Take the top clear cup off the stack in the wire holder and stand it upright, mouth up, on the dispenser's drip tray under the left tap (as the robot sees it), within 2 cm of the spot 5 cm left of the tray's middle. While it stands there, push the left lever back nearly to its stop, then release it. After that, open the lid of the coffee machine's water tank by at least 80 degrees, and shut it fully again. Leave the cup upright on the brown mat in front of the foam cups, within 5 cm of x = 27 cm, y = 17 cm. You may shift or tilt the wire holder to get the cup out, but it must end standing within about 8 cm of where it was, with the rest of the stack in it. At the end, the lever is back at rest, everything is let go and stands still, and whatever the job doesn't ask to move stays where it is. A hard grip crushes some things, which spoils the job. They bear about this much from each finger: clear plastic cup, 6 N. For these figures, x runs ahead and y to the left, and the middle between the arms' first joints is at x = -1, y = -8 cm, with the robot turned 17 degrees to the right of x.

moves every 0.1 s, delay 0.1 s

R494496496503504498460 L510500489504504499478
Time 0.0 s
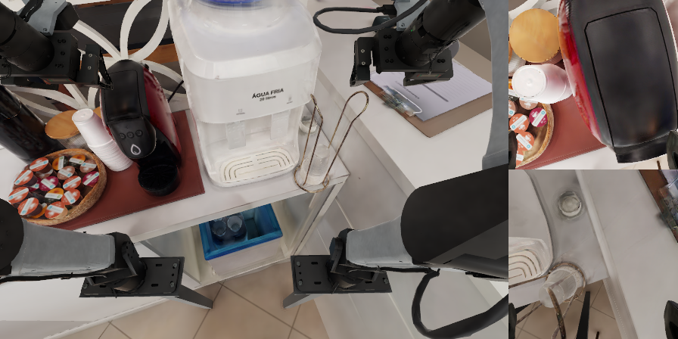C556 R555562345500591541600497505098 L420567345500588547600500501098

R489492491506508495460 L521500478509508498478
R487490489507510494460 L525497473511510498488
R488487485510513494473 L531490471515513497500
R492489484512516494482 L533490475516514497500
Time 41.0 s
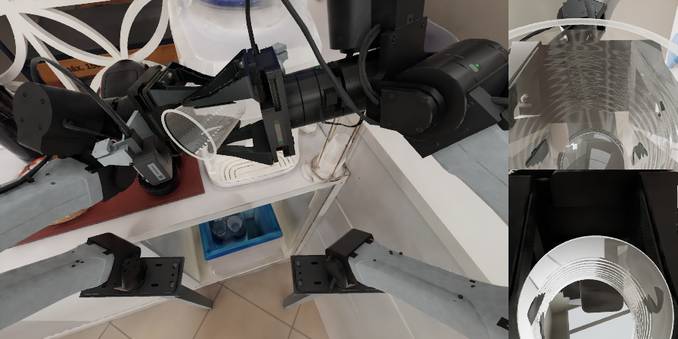C556 R484542299404522485524597490062 L493546306596476485522596485052

hold
hold
hold
hold
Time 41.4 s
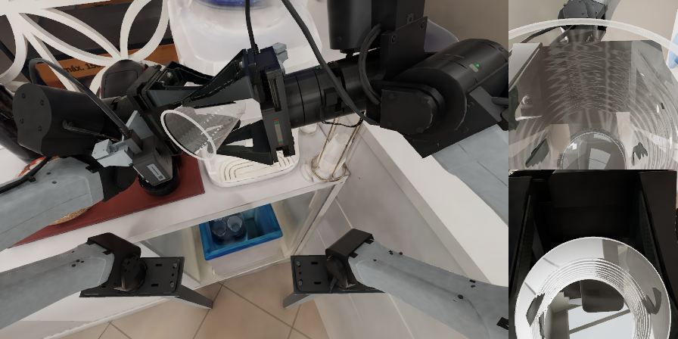C556 R484542299404522484524597490061 L493546306596476485522597486052

hold
R501501500499500500520
R501501500499501500520
R501501500500500500512 L501502501
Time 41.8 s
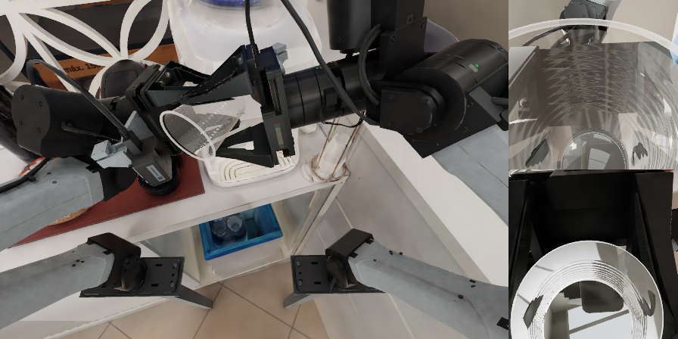C556 R484543299404523484524596489081 L493545305596475484523597488052

L501503502497500501500
R501498499 L501503502497500501500
R500498498 L501503502497500501500
R512495499 L501503502
R524493501 L501502502
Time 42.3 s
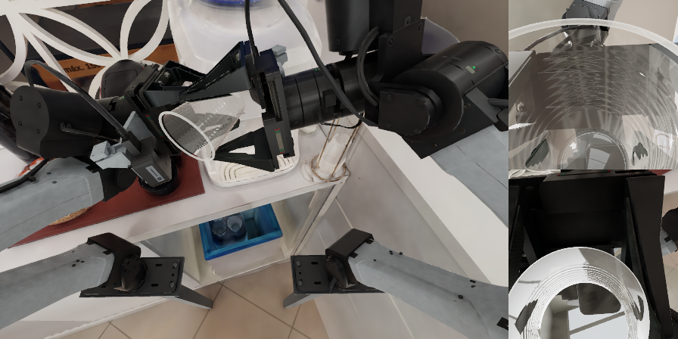C556 R484543299404523484525596489081 L493545305596475484523597488052

R534489503502507499500 L501502502
R537488501504512498500
R535494497504514497500
R533498497505516497500
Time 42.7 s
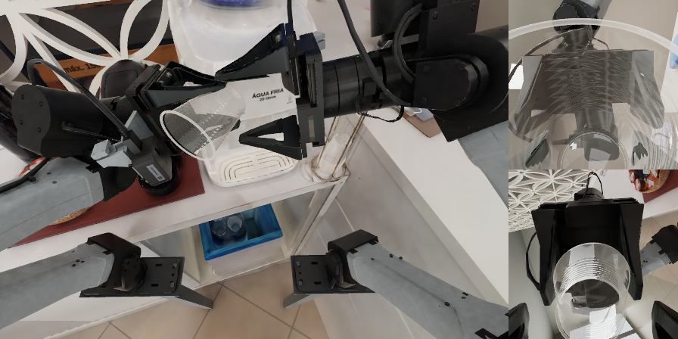C556 R496540304403525502524596489081 L493545306596476484522597487052

R527509505504514498500 L503499501494498498500
R522518515503513499500 L506498502488496496500
R514519515502508500500 L507497502486495495500
R513525521501507500500 L507498506486493495500
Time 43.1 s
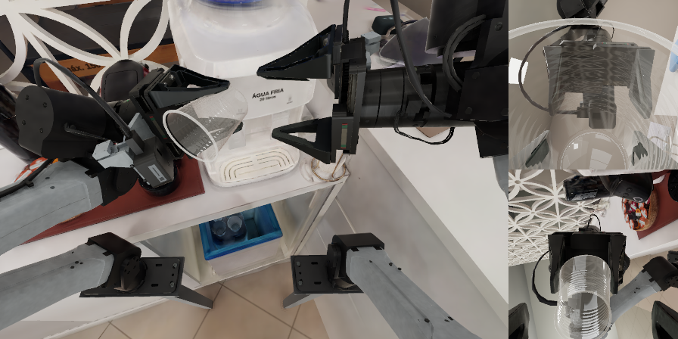C556 R505544307406527523524596488081 L494545304595473487524594478052

R513524522504507500500 L508501510486491496500
R516525526506508500500 L508504512485490497500
R511516519506505501500 L506503510489492498500
R510516518506505499500 L505506511489491499500
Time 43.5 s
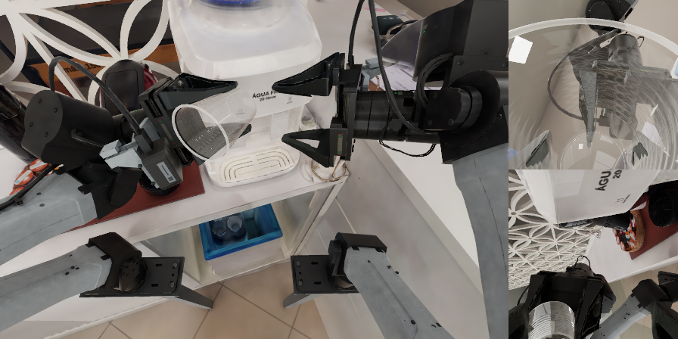C556 R510554315410528533524596484081 L497546305595468496529589465052

R510520517506505498500 L506509511488490499500
R512527520505507497500 L506512509487490500500
R509534521503509493500 L505515509487488501500
R505536520503510489500 L504518511487486503500
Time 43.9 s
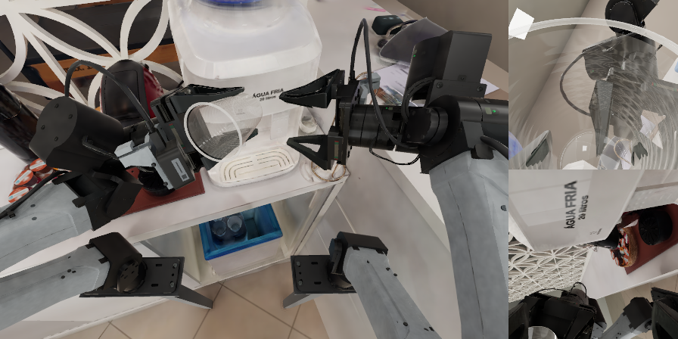C556 R513563319413530539525595484081 L499549306595469507531584455052

R503533519501511488500 L504520511488487504500
R502534521501515488500 L503526512487486506500
R503535525502519489500 L502532511487485508500
R504528524502518491500 L502529510490487507500
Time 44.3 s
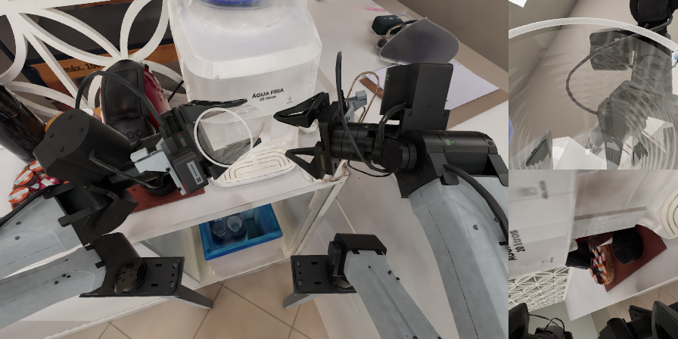C556 R511576322420541545536591480081 L500556307594475522533578446052

R506522527504522495500 L499533509491485510500
R506517530507526497500 L496538509491484512500
R505513525506521499500 L496529506494487510500
R507507524508523503500 L493532507495487511500
